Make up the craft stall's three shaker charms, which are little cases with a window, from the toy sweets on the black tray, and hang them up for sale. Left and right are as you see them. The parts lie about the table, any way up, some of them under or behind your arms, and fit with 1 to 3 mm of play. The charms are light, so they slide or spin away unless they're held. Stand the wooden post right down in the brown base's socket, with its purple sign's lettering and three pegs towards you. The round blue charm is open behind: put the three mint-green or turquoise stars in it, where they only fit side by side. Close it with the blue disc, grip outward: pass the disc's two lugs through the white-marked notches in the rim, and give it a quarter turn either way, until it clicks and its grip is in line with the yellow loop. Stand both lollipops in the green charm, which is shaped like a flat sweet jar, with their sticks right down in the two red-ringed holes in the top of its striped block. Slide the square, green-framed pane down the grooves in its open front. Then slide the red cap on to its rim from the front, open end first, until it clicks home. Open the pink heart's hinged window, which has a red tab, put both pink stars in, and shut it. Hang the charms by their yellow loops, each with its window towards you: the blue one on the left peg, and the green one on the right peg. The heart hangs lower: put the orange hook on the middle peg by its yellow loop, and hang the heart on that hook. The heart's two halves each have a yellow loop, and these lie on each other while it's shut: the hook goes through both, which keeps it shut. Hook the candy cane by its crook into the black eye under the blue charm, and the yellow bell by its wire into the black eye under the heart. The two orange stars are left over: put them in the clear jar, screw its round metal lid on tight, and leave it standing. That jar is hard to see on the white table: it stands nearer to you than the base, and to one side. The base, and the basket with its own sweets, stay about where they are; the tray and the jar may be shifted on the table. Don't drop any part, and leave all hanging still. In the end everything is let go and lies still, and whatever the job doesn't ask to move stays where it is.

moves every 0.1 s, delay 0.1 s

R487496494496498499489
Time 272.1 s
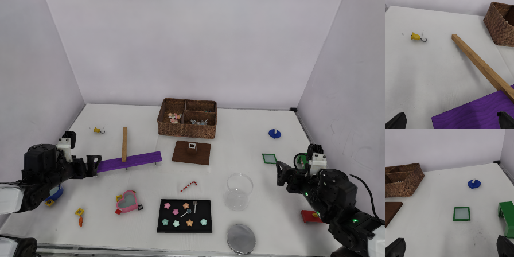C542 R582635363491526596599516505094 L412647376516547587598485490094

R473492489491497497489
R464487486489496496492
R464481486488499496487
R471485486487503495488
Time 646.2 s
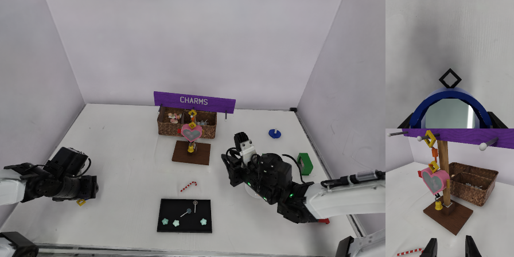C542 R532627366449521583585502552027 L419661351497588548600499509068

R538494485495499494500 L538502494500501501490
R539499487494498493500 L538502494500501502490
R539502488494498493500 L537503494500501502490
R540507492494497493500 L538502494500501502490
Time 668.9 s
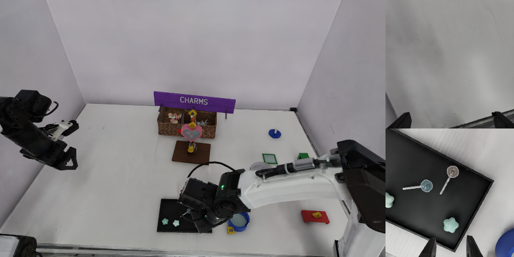C542 R515661328487595529589498546030 L407631355509596525594500466084

R500483498
R500491501
R499493501
R498493502
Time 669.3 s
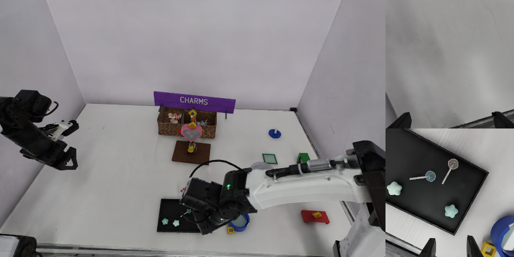C542 R515658327486595529589499546030 L407631355509596525594500466084

R497494502
R498495501
R499496501
R500497501
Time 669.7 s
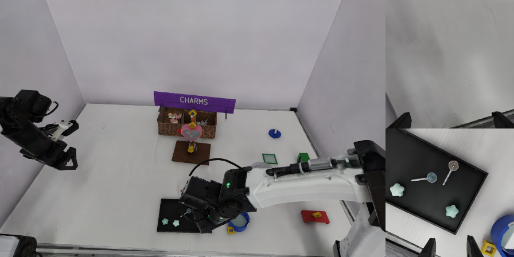C542 R515657328486595529589500545030 L407631355509596525594500466084

R500498501
hold
hold
hold
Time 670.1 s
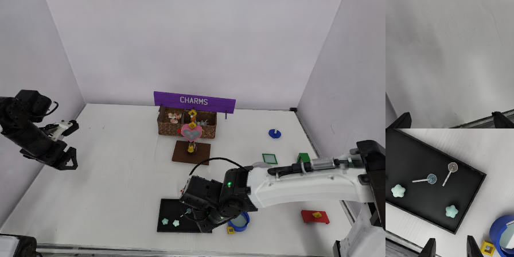C542 R515656328485594530589500545030 L407631355509596525594500466084

hold
R500511504
R500521508
R501522508
R503529507
R505534507499499496500
R505534506498499496500
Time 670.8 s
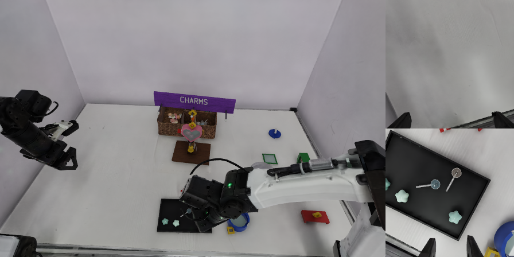C542 R513658329482593531589502545030 L407631355509596525594500466084

R505534505498499496500
R505530504498499496500
R505529503498499497500
R505526502498499496500
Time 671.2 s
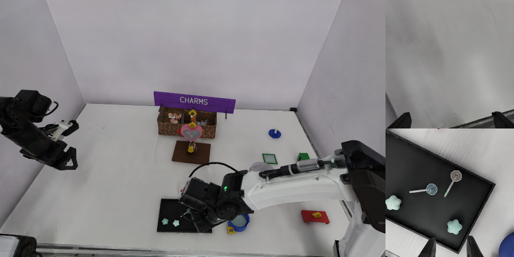C542 R512663331483593531589502545030 L407631355509597525594500466084

R507526502498499496500
R506526502498499496500
R506527502498500496500
R507527502498500496500
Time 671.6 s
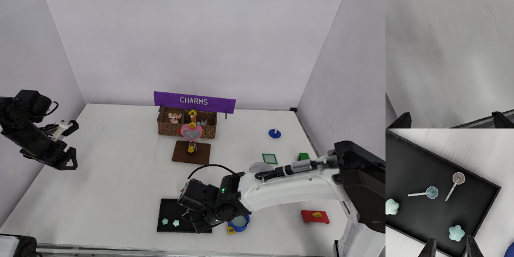C542 R512665331482593531589502545030 L407631355509597525594500466084

R509525501498500496500
R509521501498500496500
R510519501498500496500
R509518501498500496500
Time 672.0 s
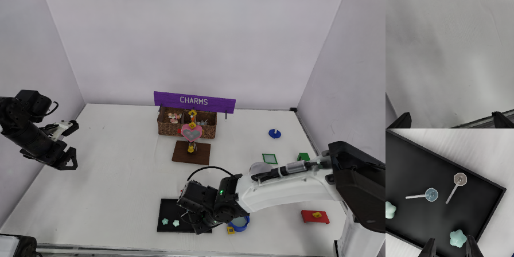C542 R511667331482593531589502545030 L407631355509597525594500466084

R510518501498500496500
R509517500498499496500
R506511498498499497500
R501504498
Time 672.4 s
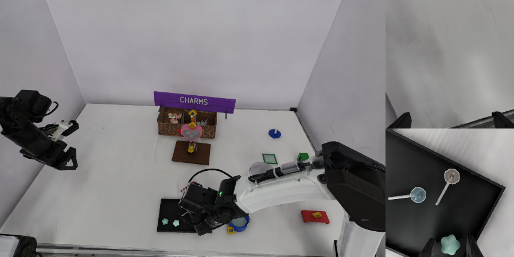C542 R514671332486594530589499545030 L407631355509597525594500466084

R499501498
R500501498
R500501498
R500501498
R500501498
R500501498
R500501498
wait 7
R500501499500500500482
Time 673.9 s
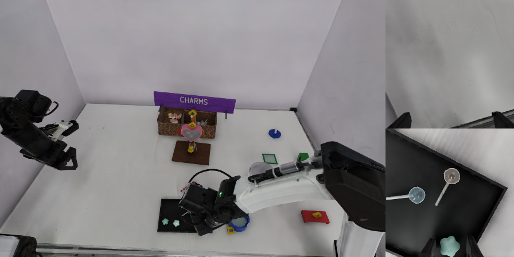C542 R514671332486594530589499545030 L407631355509597525594500466084

R500501499500500500482
R502501500500500499488
R502501500
R502501500
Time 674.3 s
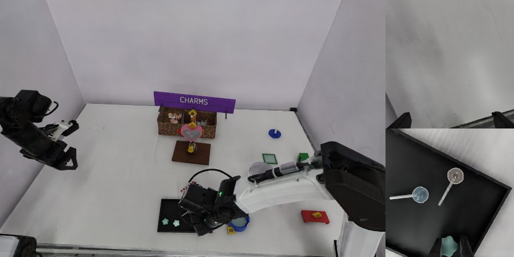C542 R513671332485594529589501545016 L407631355509597525594500466084

R502501500
R502486500500500499506
R502471500
R502471500
R498472502
R493474504503500505500
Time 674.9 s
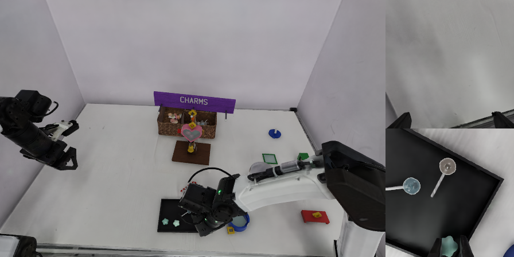C542 R516670330491596527589496545016 L407631355509597525594500466084

R490475505503500506500
R489475506504500507500
R488477506504500507500
R491484505503500505500
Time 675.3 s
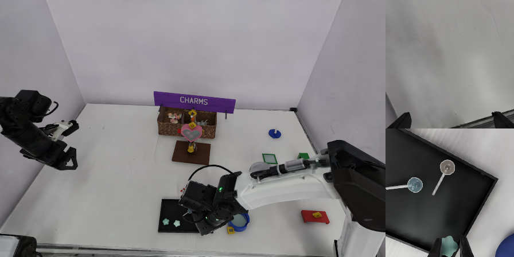C542 R516667331489596527589497545016 L407631355509597525594500466084

R495494504502500502500
R499501503
R501504501
R501504501
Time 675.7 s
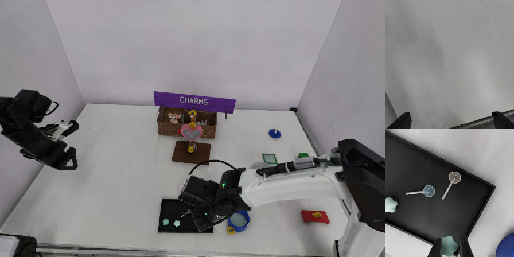C542 R514663331485595529589500545016 L407631355509597525594500466084

R501504501
R501504501
R501504501
R501504501
R501504500
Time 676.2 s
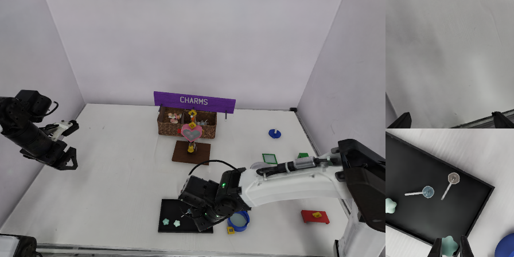C542 R514663332485594529589500545016 L407631355509597525594500466084

R501503500
R500503500
hold
hold
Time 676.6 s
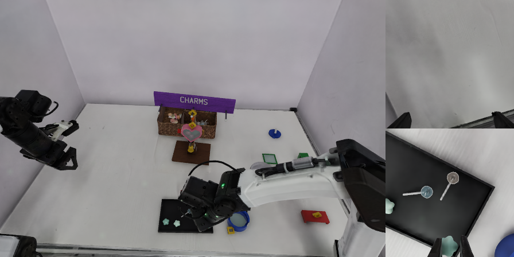C542 R514664332486595529589499545016 L407631355509597525594500466084

hold
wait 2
R511497500500492501500
R522495501500484501500
R533492501500478501500
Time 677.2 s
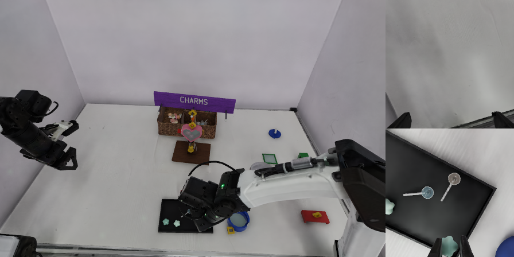C542 R516665332486595529587497550016 L407631355509597525594500466084

R534485501499474502500
R528481501499471504500
R527485498499469504500
R527490496498470503500
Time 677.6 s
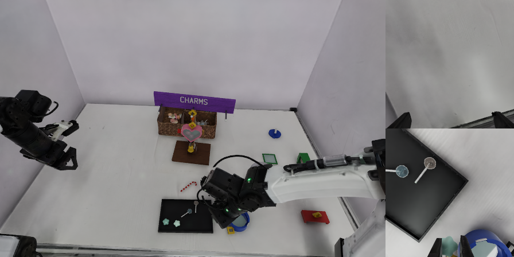C542 R528661335480594526574497567016 L407631355509597525594500466084

R524492494498472502500
R518492493498475502500
R511495492497481502500
R511497490497484502500
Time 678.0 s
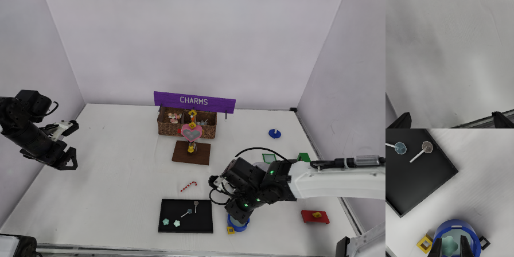C542 R534659336474594522560497580016 L407631355509597525594500466084

R512499490496486501500
R513499490496488501500
R512497491496489501500
R512498490496489501500
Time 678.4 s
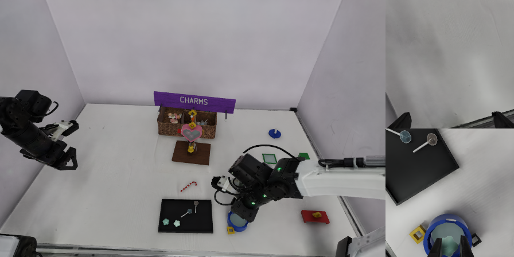C542 R537658336472594519550497586016 L407631355509597525594500466084

R512498489496490501500
R512499489496490501500
R509499489496493502500
R506500489496495502500
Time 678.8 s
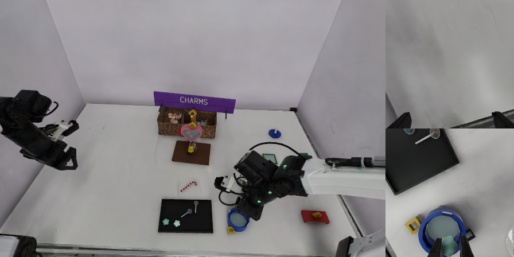C542 R540657337471594517543497590016 L407631355509597525594500466084

R504500489496496502500
R503500490496497502500
R503500490496498502500
R503500490496499502500
